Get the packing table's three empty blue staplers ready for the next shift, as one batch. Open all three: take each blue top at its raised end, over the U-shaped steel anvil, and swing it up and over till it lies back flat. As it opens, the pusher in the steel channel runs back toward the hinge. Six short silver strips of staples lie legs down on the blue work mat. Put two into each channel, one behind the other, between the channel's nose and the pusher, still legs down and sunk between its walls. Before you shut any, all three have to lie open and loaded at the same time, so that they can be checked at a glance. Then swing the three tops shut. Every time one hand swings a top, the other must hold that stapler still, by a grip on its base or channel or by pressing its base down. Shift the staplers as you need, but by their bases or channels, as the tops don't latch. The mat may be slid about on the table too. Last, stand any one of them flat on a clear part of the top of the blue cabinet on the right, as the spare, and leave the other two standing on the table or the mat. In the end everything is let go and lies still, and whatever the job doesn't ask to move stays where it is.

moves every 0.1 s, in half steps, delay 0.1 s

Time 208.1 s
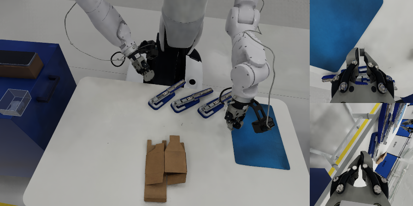C554 R503677416557563448547423458000e435566434 L582671349502597476412491454010e595612442

L459490525495522505491
L457492527494522503491
L447490532490530503491
L455494530494522503491
L457494527494522501491
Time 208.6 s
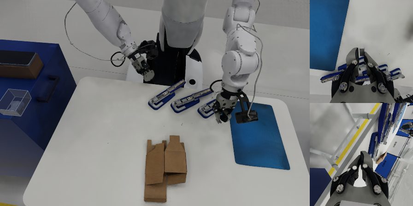C554 R503677416557563448547423458000e435566434 L571669356493595471404486476010e595617450

L445488531492530501491
L455492528494524501491
L455494528494522499491
L445492533492528497491
L453494530494524499491
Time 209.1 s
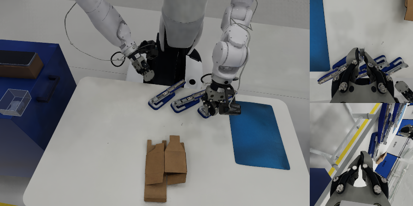C554 R503677416557563448547423458000e435566434 L561667362487594468401485494010e595619455

L453494528496524498491
L445494533496530497491
L453496530496524497491
L453496532498524496491
L444494535497530494491
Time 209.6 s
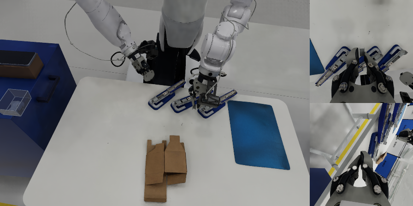C554 R503677416557563448547423458000e435566434 L548666370482593468402487518010e595620459

L451496528497524494491
L451496528499524494491
L444496535499530492491
L451494528499524494491
L453498528499524494491e498494482
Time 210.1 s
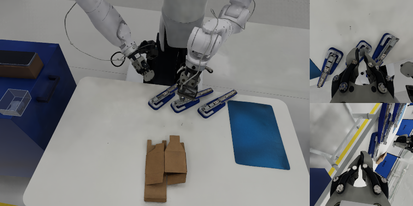C554 R503677416557563448547423458000e435566434 L534665378479594472410493542010e593620458

L445498531499528492491e495492476
L457500525499524492491
L458500523501522494491
L457502525501524494491
L455502526501524494491
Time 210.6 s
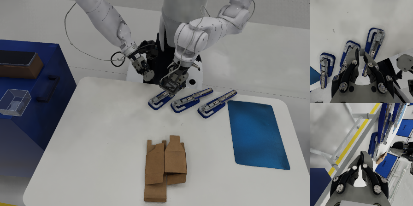C554 R503677416557563448547423458000e435566434 L523665385479595476420498560010e591618455

L476502515502514496491
L481504510502510498491e504492479
L481506510502510498491e505492477
L483508506500512496491
L487506506500510496491
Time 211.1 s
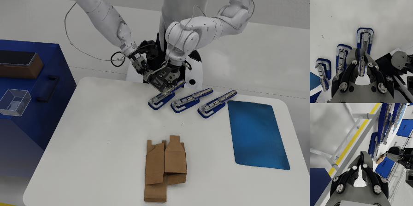C554 R503677416557563448547423458000e435566434 L516667389479596481428499569010e589617451

L487504506500508498491
L490506503
L496512500e512496484
L498514500500504500491e516494482
L503512496
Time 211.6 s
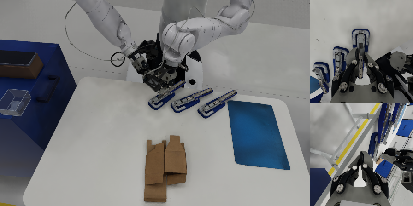C554 R503677416557563448547423458000e435566434 L513669391479596482431498572010e589616450

L502506498
hold
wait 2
L500504496500504500491
L500506496500506500491
L502508496
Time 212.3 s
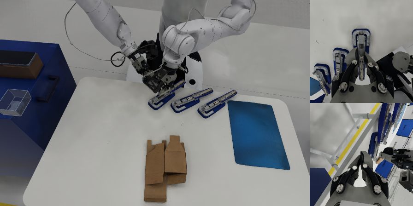C554 R503677416557563448547423458000e435566434 L513671390479596482433499574010e590615448

L500510498
L500510500e510494487
L500508500e512494484
L503508496
L502508498
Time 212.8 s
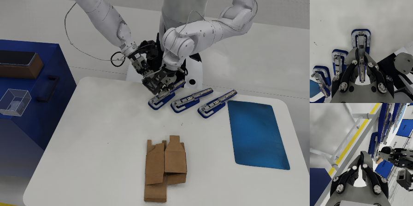C554 R503677416557563448547423458000e435566434 L513673390479596483434499575010e591615446

L502506500
L502506500
L500506500
L500506500e510494485
Le510494485
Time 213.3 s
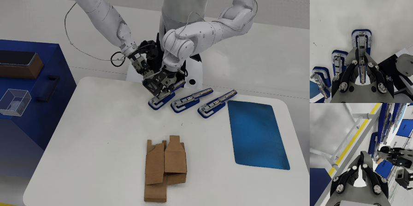C554 R503677416557563448547423458000e435566434 L513674390479596483434499575010e591614446

L503500496
hold
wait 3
L502500500500500500514
L500500500500500500507
L500498500500500500505
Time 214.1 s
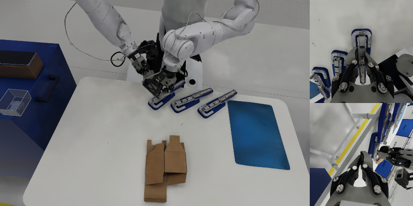C554 R503677416557563448547423458000e435566434 L514675390479596483434499575015e593614444

hold
hold
hold
R505496495 L500486500
R511492491 L500472500
R518486484 L509460509495500509500
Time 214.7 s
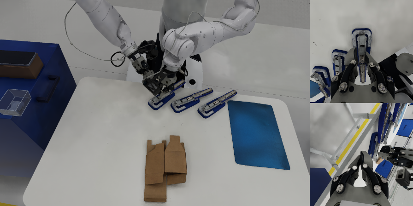C554 R503677415557564448547423458000e435566434 L514673390479596483434499575018e594614445

R522482481 L520456520490500517500
R524478479 L537470538488500522509e595520537
R524476479 L546478549487500524509e608516548
R520480483 L541488543490502515506
R520480483 L540494548495500511507
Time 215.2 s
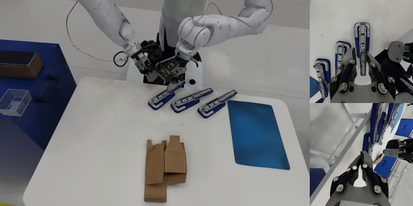C554 R507673411557564448547423458000e437563432 L521665396466590473434497575025e611617451

R522480483500502498500 L544494549495500509506
R524478481 L550500550495500507500
R524480481 L550502550500498502506
R524478479 L553504554503498496506
R520480483 L543504543503500494500e544486515
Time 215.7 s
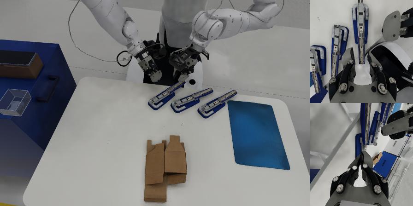C554 R512669407557563447546423457000e438561430 L533664407462588470434497575034e626617462

R520486483 L537510540505500491500e535486504
R518492486 L535512536507500489500
R518492486 L530510531507500489500
R509496489 L516506518503500496500
R507502493e498506502 L512512515503500496500
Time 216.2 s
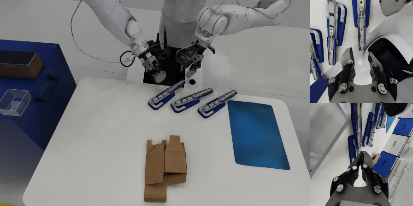C554 R516666404557563447546422457000e440559429 L542666416469592474433499575037e633614464

R503508494 L512516513503500494500e507494487
R503508496 L512518513505500493500e506494483
R502508498 L509514509503500494500
R504506500 L507510505
R504506500 L500512502
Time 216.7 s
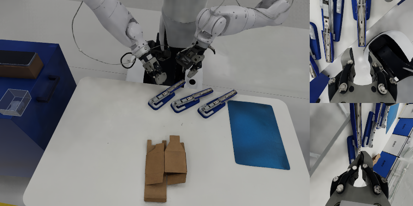C554 R517668403557563447546422457000e440561429 L544669418473594477433500574037e634613462

R502506498 L496514498e498496484
R502508498 L494516499502500498500e498496480
R502506500 L498510496
L498504498
hold
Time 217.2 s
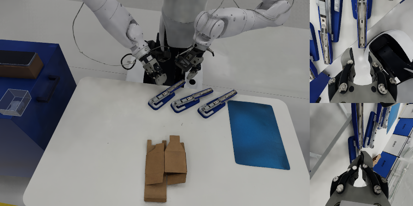C554 R517669402557563447546422457000e440562429 L544672418475594477433500574037e634613460

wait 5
R503510494 L498506500
R506522485500496500500 L496510498500496500500
R505532489 L494518497
R500538496 L493524495
R500526502 L498518498e501496490
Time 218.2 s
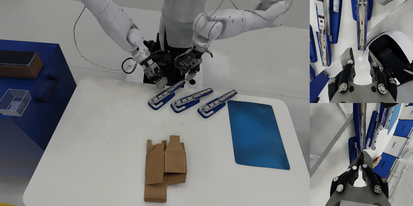C554 R518674400558563448547422458000e442565428 L543674417475594477432500573037e632614460

R500522502 L496518498e501496488
R500522500 L497520492
R500520502 L497518494
R500514502 L496514497
R500512500 L496514497
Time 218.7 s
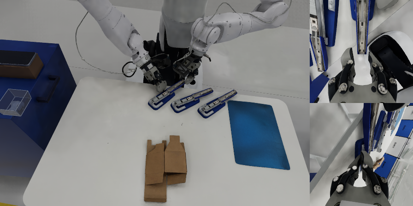C554 R518679401558563448547422458000e444570428 L542679416475594477431500573037e631614458

R500510500 L498512496
R498510502 L496508498
R497512504 L496506500
R495516507 L496506500
R493518509 L498506498
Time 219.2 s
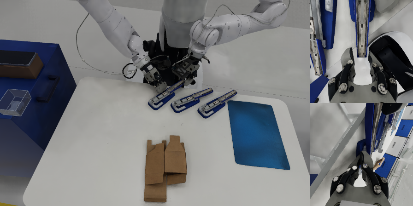C554 R518681400559562447546421459000e445571428 L541681416475594477431500573037e630614458

R500500500500500500500 L500500500
R500500500 L500500500
R502492498
R502492498
R502494498
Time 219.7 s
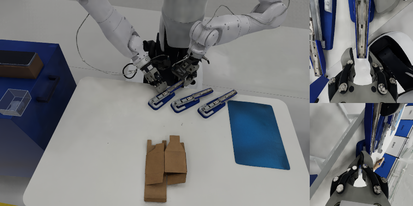C554 R519680400559561447546421459000e445572428 L541681416475594477432500573037e630614458

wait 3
R498502500 L500502500
R498506500 L500504498
R496510500
R498510502
R498510504
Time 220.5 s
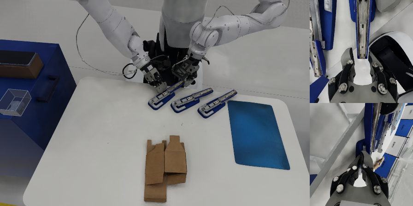C554 R518681400559561447546421459000e445572428 L541682415475594477432500573037e630614458

R498510504
R499510506 L498498500500500500494
R499510506 L500498500500500500494
R499510506 L500500500500500500488
R499510506 L500500500500500500488
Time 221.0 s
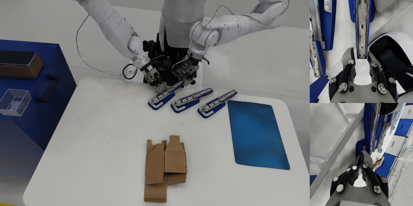C554 R518681400559560447544420459000e445572428 L541682415475594477432500573030e630614458

R499510506 L500500500500500500488
R499510506 L500500500500500500488
R499510506 L500500500500500500494
R499510506 L500500500500500500494
R499510506 L500500500500500500494
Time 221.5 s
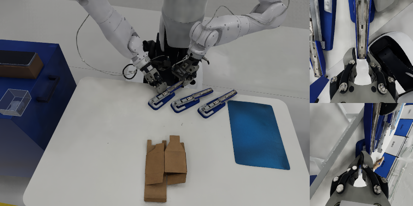C554 R518681400559560447544420459000e445572428 L541682415475594477432500573025e630614458

R499510506 L500500500500500500504
R499510506
R499510506
R499510506
R497510506
R499510506
R499510506
R497510506
R497510506
R499510506
R499510506
R497510506
R497510506 L500494500
R499510506 L502486500
R497510506 L500474500
R497510506 L500466500
R497510506 L496460497
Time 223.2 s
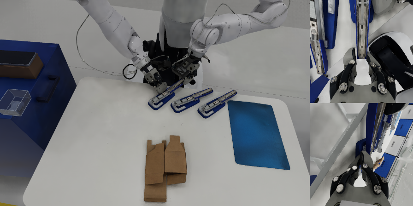C554 R518681400559560447544420459000e445572428 L541679415475594477431500573025e630614457

R497510506 L493456495502500498500
R497510506 L491454491e496488462
R497510506 L486454488e495484456
R497510506 L482456484
R497510506 L480456480
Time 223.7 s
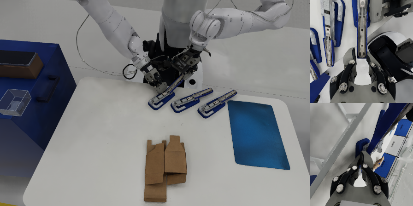C554 R518681400559560447544420459000e445572428 L540669414477595478431500572025e629611451

R497510506 L475458477500502500500
R497510506 L473458473e479478446
R497510506 L470462469e479472440
R497510506 L468466468
R497510506 L468474468498500498500
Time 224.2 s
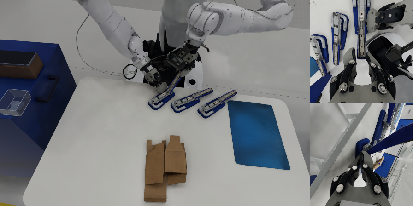C554 R518681400559560447544420459000e445572428 L534659409477595480432499573026e624608441

R497510506 L468480468e468474451
R497510506 L466484466e472466447
R497510506 L468488468
R497510506 L468494468
R497510506 L468498468502500498500e465472464
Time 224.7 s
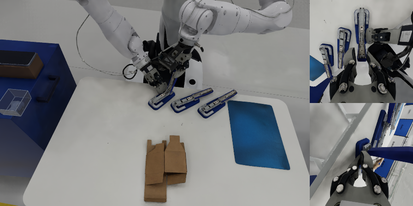C554 R518681400559560447544420459000e445572428 L526654402477595479432500573026e617602431

R497510506 L468504470e467466460
R497510506 L470506467
R497510506 L472512469
R497510506 L472516469502500496500
R497510506 L472520471e463474476
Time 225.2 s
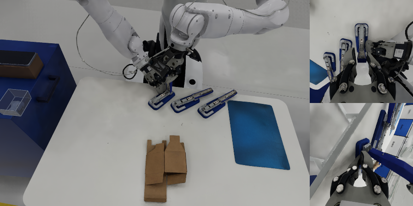C554 R518681400559560447544420459000e445572428 L517654394478595480432500573026e608598424

R497510506 L473524473e465472476
R497510506 L477528475
R497510506 L477530475502500496500
R497510506 L479536478
R497510506 L481538478
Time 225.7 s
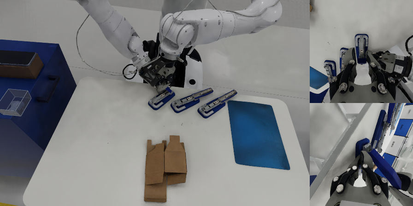C554 R518681400559560447544420459000e445572428 L509659387479596480432500574026e598594421

R497510506 L484542482504498498500e466492498
R497510506 L486542484e466492500
R497510506 L495528491
R497510506 L497528494
R497510506 L497530494
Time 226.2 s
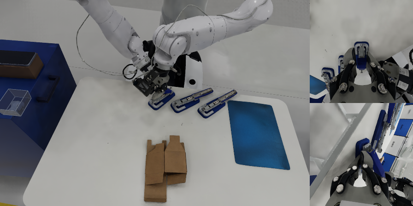C554 R519681400559560446544420459000e445572428 L505666383480596481432500573026e591593421

R497510506 L498530496
R497510506 L500524498
R497510506 L502522500
R497510506 L502522502502500496500
R497510506 L502522502
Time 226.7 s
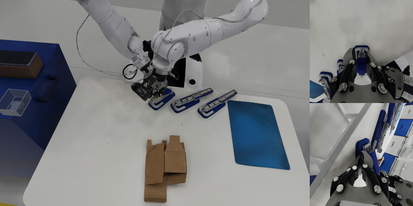C554 R519681400559560446544420459000e445572428 L504670381479596481432500573026e588594423

R497510506 L502522502
R497510506 L502522502
R497510506 L502518502
R497510506 L504512503
R497510506 L504508503
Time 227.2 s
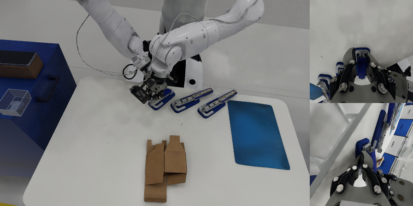C554 R519681400559560446544420459000e445572428 L503674380481596481432501573026e585594424

R497510506 L504506503
R497510506 L504506503
R497510506 L504506503
R497510506 L504506503
R497510506 L504506503
R497510506 L504506503
R497510506 L504504503
R497510506 L504504503
R497510506 L504504503
R497510506 L504504503
R497510506 L504504503
R497510506 L504504503
R497510506 L504504503
R497510506 L504504503502498500514
R497510506 L504504503502498500513
R497510506 L502502500500500500509
R497510506 L498496496
